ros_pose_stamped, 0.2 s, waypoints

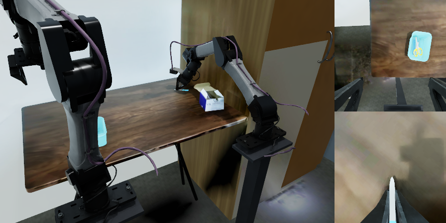R 588 -304 23, 37 37 -85, 64 -76 -5, 7. L 272 352 308, 44 0 -90, -1 -100 0, 89. Camera -462 357 549, 76 -43 -48, -49 -87 0
right_pose: {position: {x: 0.5881, y: -0.3036, z: 0.0233}, orientation: {x: -0.906, y: -0.323, z: -0.247, w: 0.116}}
right_gripper: {position: 0.0068}
left_pose: {position: {x: 0.2719, y: 0.3525, z: 0.3081}, orientation: {x: 0.974, y: -0.007, z: 0.228, w: 0.001}}
left_gripper: {position: 0.0894}

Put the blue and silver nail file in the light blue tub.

right_pose: {position: {x: 0.5943, y: -0.3024, z: 0.0538}, orientation: {x: -0.901, y: -0.325, z: -0.267, w: 0.108}}
right_gripper: {position: 0.0014}
left_pose: {position: {x: 0.2719, y: 0.3524, z: 0.3083}, orientation: {x: 0.974, y: -0.007, z: 0.228, w: 0.001}}
